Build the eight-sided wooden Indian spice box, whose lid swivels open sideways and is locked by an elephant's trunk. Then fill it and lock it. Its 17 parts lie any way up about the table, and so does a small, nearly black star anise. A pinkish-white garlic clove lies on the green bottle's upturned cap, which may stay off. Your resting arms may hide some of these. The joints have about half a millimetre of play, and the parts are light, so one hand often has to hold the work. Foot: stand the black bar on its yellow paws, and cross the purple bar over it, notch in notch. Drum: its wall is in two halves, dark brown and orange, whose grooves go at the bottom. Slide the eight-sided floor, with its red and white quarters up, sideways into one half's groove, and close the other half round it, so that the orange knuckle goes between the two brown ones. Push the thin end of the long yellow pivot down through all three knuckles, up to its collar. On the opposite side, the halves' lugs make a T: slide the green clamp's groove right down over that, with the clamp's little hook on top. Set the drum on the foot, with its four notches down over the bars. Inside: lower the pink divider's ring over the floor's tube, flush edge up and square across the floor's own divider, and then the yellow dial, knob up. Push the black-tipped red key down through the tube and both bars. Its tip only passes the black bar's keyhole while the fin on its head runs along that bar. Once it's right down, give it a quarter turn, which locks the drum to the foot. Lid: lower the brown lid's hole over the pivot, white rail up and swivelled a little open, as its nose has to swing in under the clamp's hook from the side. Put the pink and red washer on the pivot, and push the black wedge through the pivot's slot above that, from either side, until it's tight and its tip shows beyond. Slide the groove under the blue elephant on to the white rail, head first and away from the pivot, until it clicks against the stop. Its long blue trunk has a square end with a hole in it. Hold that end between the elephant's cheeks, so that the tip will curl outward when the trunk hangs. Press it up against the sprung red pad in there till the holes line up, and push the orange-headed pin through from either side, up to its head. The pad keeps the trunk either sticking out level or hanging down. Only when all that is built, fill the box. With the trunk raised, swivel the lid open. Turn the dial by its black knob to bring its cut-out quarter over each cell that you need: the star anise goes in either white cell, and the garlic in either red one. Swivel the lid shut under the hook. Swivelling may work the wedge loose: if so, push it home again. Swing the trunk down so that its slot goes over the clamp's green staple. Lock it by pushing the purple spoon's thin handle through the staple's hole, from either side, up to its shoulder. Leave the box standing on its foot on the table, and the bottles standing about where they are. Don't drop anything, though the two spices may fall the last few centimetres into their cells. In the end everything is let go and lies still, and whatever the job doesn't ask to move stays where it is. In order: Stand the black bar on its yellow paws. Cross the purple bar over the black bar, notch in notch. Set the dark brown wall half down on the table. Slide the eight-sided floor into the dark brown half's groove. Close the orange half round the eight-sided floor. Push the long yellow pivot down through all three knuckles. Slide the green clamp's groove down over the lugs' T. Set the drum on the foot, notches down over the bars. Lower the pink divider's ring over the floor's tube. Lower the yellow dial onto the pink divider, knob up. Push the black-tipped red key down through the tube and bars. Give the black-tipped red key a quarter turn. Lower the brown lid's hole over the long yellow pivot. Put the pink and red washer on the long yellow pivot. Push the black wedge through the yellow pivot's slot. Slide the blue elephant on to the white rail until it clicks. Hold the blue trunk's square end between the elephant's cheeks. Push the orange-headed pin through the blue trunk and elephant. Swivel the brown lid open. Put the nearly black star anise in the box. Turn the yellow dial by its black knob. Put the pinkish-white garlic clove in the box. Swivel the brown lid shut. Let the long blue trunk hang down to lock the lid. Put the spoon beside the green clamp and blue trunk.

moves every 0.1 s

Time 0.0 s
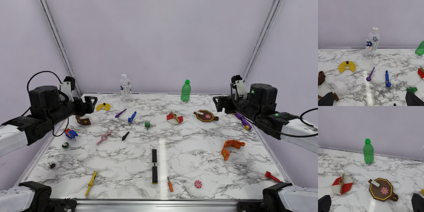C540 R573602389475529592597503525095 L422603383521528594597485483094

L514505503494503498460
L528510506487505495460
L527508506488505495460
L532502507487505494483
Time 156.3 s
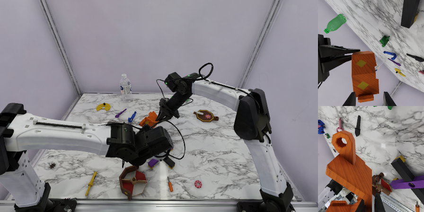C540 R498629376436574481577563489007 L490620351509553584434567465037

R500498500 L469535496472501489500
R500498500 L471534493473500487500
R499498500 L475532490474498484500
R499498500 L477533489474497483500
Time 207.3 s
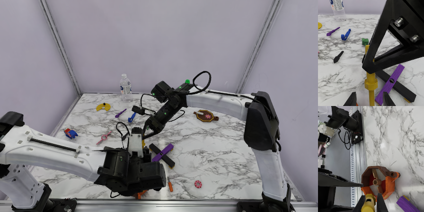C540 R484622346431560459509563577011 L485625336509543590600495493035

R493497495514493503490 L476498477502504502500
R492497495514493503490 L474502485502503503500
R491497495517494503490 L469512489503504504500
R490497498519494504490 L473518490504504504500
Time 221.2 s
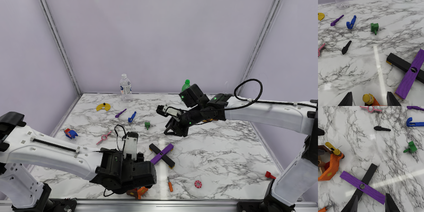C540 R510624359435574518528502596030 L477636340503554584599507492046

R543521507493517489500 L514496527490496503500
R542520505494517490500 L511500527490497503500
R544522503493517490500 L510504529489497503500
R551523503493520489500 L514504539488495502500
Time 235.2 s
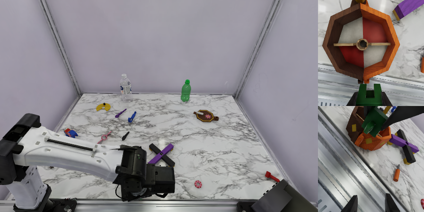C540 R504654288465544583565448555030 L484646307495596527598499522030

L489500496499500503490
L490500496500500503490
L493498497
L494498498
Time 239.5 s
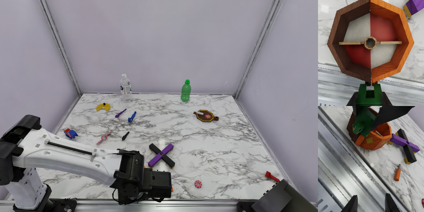C540 R504654288465544583565448555030 L482649306494596526598501522030

L502509499
L502507499
L502506499
L502506499
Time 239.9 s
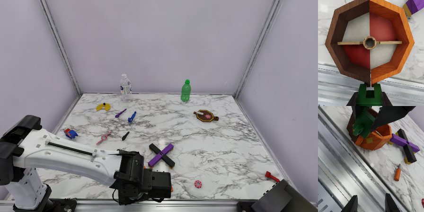C540 R504654288465544583565448555030 L482650306494596526598500522030

L501506499
L501506500
L501504500
L501503500
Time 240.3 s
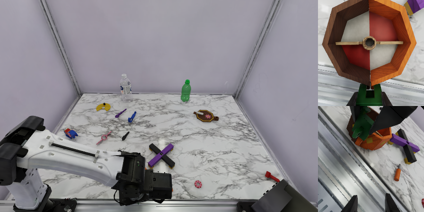C540 R504654288465544583565448555030 L482651306493596526598501522030

hold
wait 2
L500503501
L500506501
L500510501
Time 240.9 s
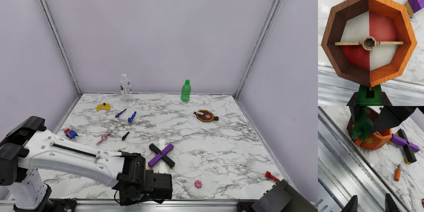C540 R504654288465544583565448555030 L482652306493596526598501522030

L500512501
L500512500
L500511500
L501508500
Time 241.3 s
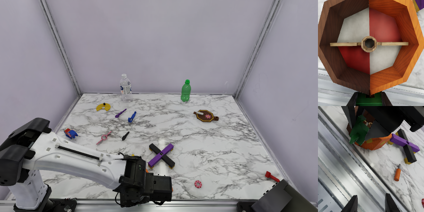C540 R504654288465544583565448555030 L482656306493596526598501522030

L500507500
L500506500
L500506500
L500506500
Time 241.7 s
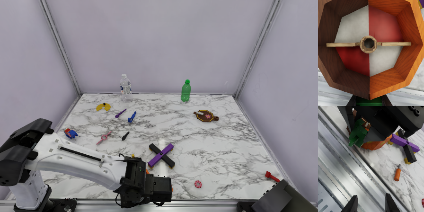C540 R504654288465544583565448555030 L482657306493596526598501522030

L500505500
L500503500
L499502500
L499502500
L499502500
L499502500
L499502500
L499502500
L499502500
L499502500
L498502500
L498502500
L498502500
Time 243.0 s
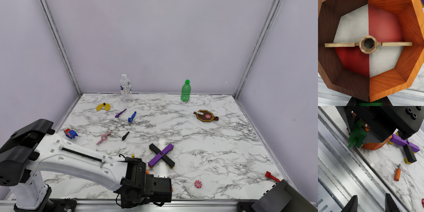C540 R504654288465544583565448555030 L482658306493596526598501522030

L498502500499500501520
L498502500499500501520
L499501500499500500517
hold
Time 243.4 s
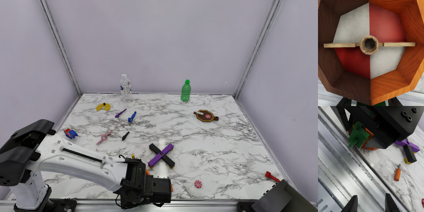C540 R504654288465544583565448555030 L482659306493596526598501522048

hold
L500498500
L501497500
L501496500
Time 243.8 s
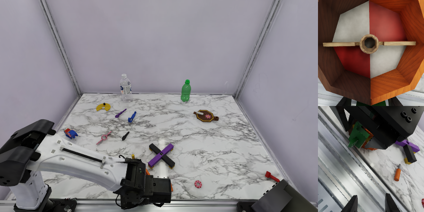C540 R504654288465544583565448555030 L482659306493596526598501522049

L501496500
L501496501
L501496501
L501496501
L501496501
L501496501
L502496501
L503496501
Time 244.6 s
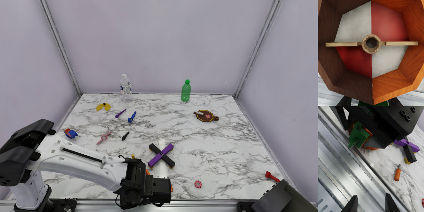C540 R504654288465544583565448555030 L481659306492596526598502522049

L503497501
L502498501
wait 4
L501496498
L501492496
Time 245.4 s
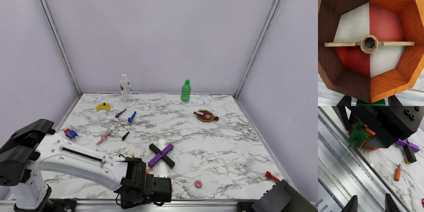C540 R504654288465544583565448555030 L482658306493596526598502522049

L501487495
L501484494
L500481496500501500500
L499478498
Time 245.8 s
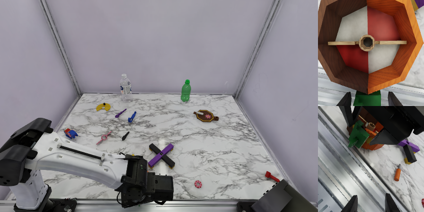C540 R504654288465544583565448555030 L483654306492596526598502522049

L497475504499503499500
L496474510499504498500
R496498507495502494506 L494472520498507498500
R492496514490503488506 L493471527498508497500
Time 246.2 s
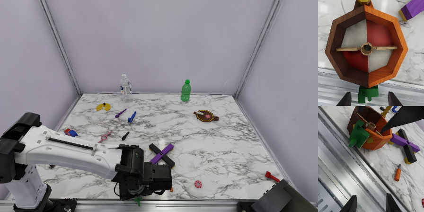C540 R503654288466546582565448556034 L482647310495597525598500519049

R489493519486504484500 L492470530497510497500
R489491521485503482500 L490469531498512496500
R494491515486501483500 L491473526498512497500
R496490510485499485500 L489474525499514496500
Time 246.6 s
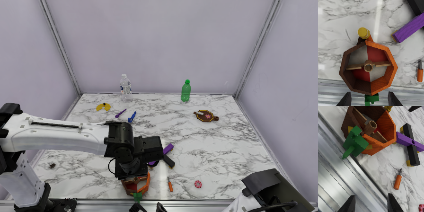C540 R498653295478560577560446559036 L479639321500597523599497513049

R498488508485498486500 L487475526500515496500
R497486510484497487500 L485474529500515496500
R498486507487498491500 L489481520500512497500
R497486507486497492500 L487484519501513498500
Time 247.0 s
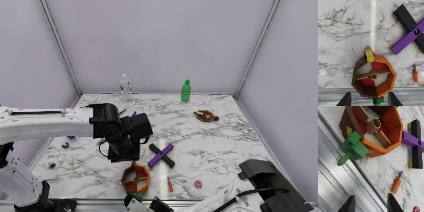C540 R497652299486571570553446565036 L474632330505597523600494504049

R496486506485496493500 L485485519502514497500
R494485508483495493500 L481481526503515495500
R496485507486496496500 L485485520503512496500
R495485507485495496500 L482490518504513498500
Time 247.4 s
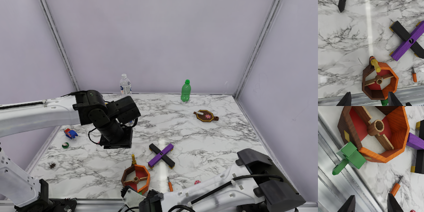C540 R495652303491579560548450572036 L468624338512596525599489494049

R494485506484494497500 L479497517505515499500
R490484507482493497500 L474497523506515499500
R488483512480492499500 L470496527509516497500
R488484513479490499500 L473496528511518496500
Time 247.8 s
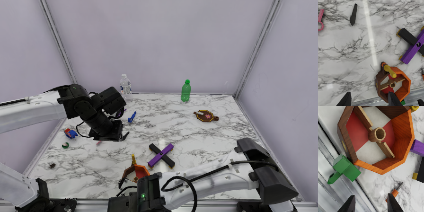C540 R492651307493586550543458580036 L459622344514595528598490486049

R489485509480489500500 L477501525511518497500
R486486508480488503500 L477504525513519499500
R483487508480486505500 L477506525515519499500
R483488506482486506500 L479507523514518499500
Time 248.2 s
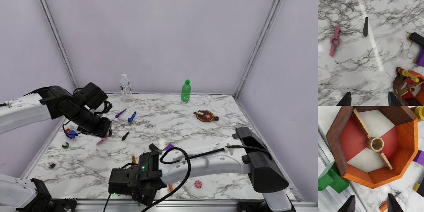C540 R490651313493594532534472590036 L445623352518592535596493471049

R481487508483486508500 L481505522515517500500
R479486507484487510500 L487503520515516500500
R478486505486487511500 L489504517514515501500
R479487504488489511500 L491504515512513500500
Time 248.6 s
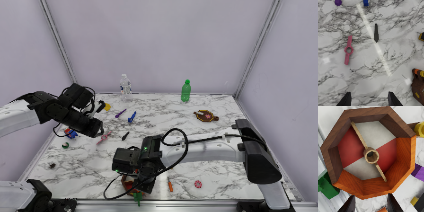C540 R488651318489598519527485595036 L437624356520588543592499460049

R481488501490490510500 L496502513510510499500
R482490500492491510500 L502502511507508498500
R482492500493492509500 L507502508505506498500
R483494501493493509500 L509503506504504498500
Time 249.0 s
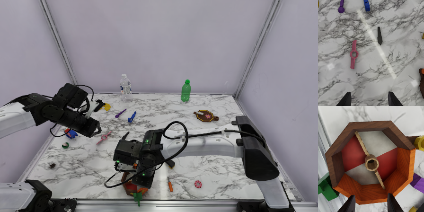C540 R486650319484598512521492597036 L435623358521586546589502455049

R483495503493494509500 L508504505503503497500
R483497503494495509500 L508504505503502497500
R483498503494495508500 L508504505502502497500
R484499502495495508500 L507502504502502497500
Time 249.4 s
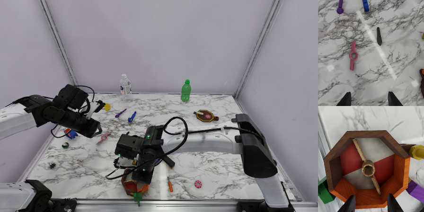C540 R484650322480598509518495598036 L435624358522586546589502454049

R486499499495496506500 L506500504502501498500
R488498498496497506500 L504500502
R489497497497498505500 L502500501
R490496497497498505500
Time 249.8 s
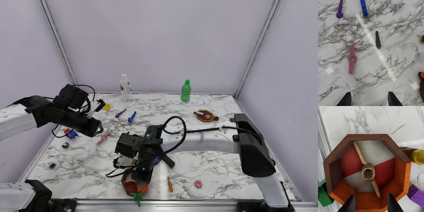C540 R483651322479598507516497599036 L437624359524584548589501454049

R490496497497498505500
R491496498498499505500
R493497499498499504500
R496498500
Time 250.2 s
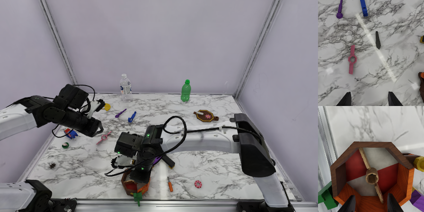C540 R481650321475597504515500599036 L437624359524584548589501454049

R499498501
hold
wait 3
R498507500
R496513500
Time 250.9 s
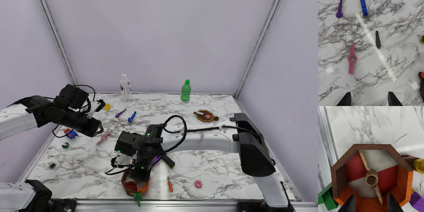C540 R480650322474596503515500599036 L437624359524584548589501454049

R495518500
R496520500
R497521499
R499520499
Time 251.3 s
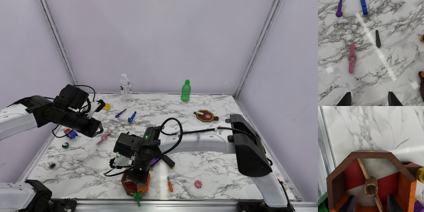C540 R478653322473596504515500599036 L436624359524585547589501454049

R500519498
R501519498
R502520498
R503522498500500497500
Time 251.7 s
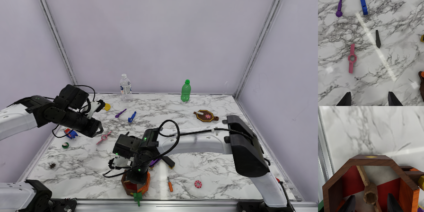C540 R476655322472596504515500599036 L436624359524585547589501454049

R504520497500500496500
R505518497500500496500
R507516497500500496500
R507514497500500496500
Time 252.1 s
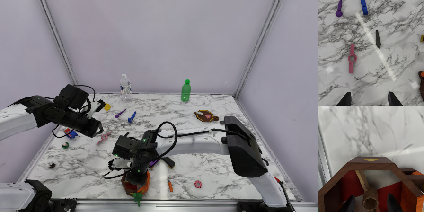C540 R476657323472596504515500599036 L436624359524585547589501454049

R506513497500500497500
R507513497500500496500
R507512496500500497500
R505509497
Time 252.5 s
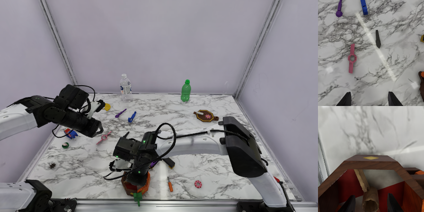C540 R477659322474596504515500599036 L436624359524585547589501454049

R503505498
hold
hold
hold
hold
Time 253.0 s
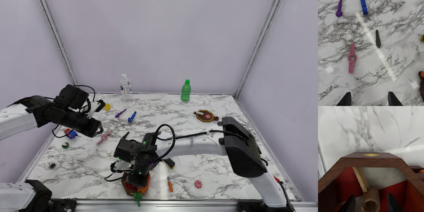C540 R478660322474597503515500599036 L436624359524585547589501454049

R500499500500500500474
R500499500500501500474
R500499501500501500484
R500499500500500500492
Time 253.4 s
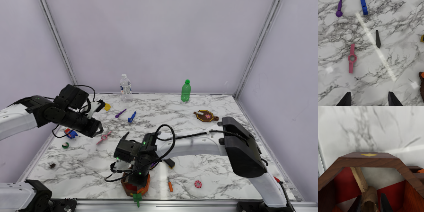C540 R478660322474597504515500599019 L436624359524585547589501454049

R500499500500500500492
R500499500500501500491
hold
hold
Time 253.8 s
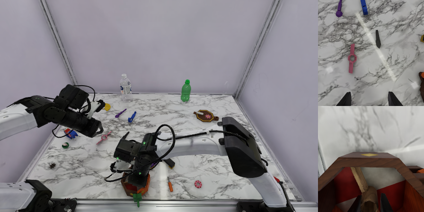C540 R478660322474597504515500599019 L436624359524585547589501454049

hold
hold
R500484500 L510508503499506497500
R500469500 L519517505497511494500
R499465500 L521519506497512494500
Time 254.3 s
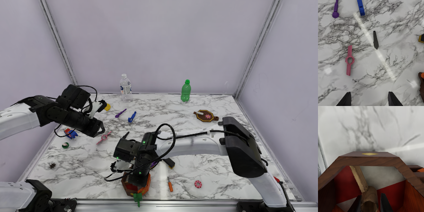C540 R478658322476597503515500599019 L439626360527585545587499451049

R501456507 L523522504497515492500
R505451513500502502490 L522525502497516492500
R509449517500503501490 L521527501496517491500
R515454528501504502490 L521527501497517491500
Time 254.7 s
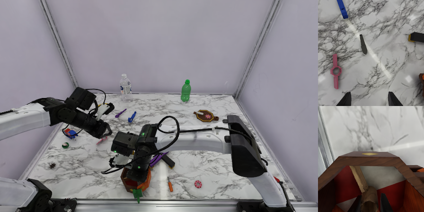C540 R479651323478598503517501599019 L445632362537585538580492440049

R521462537501506504490 L520525500497517490500
R528471543501507504490 L520524499498517489500
R523475533501504504490 L515518498499513491500
R523479529501503504490 L514518496499513490500
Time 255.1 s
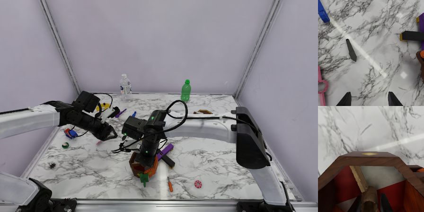C540 R486647336479598505526500596019 L450637363548582531571485431049

R523484527502503505490 L514517495499514490500
R528488530502504505490 L515521495499516488500
R519485526502502506490 L511519494499513491500
R518483530503503507490 L512519492499515489500
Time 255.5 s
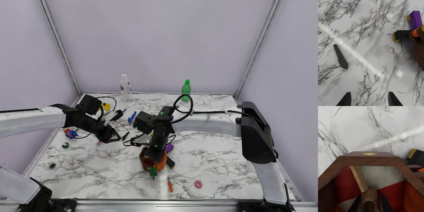C540 R495649343482598506532500595019 L454642363556579525562479425049

R516484528503503508490 L514517492500516487500
R517486522503502507490 L512517492500515487500
R517487521503502507490 L512520488500516486500
R513486520503501507490 L512516487501517484500
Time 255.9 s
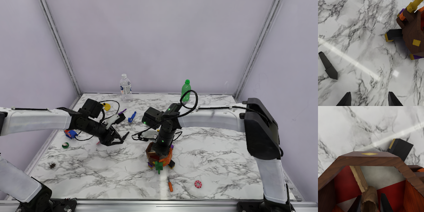C540 R502651349483598507536500593019 L457647363566573517551474418049

R508485516503500507490 L511512488501516485500
R504487512503499507490 L509512487501515485500
R500490508502499507490 L508509485502515485500
R499491505502498507490 L507509484502514485500
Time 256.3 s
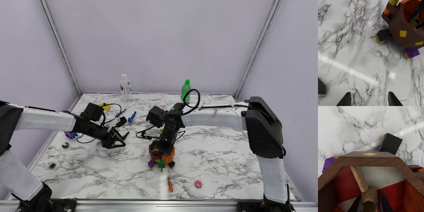C540 R504652352482598508538499593019 L460651362575566510538470413049

R499491505502498506490 L504508485501512487500
R499490505502498506490 L503506485501511487500
R499490504502499505490 L502505485501511487500
R499490504502499504490 L502506483501511486500
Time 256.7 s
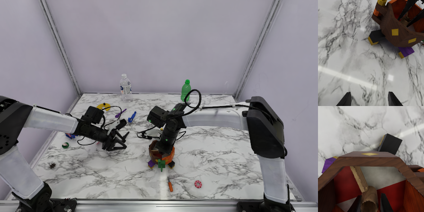C540 R504652352480598508537500593019 L462653360581559505528469409049

R499490504502499504490 L501506482501511486500
R499490504501499504490 L500504483500509488500
R499490504501499504490 L499501486500507491500
R499490504501499503490 L499499488500505493500
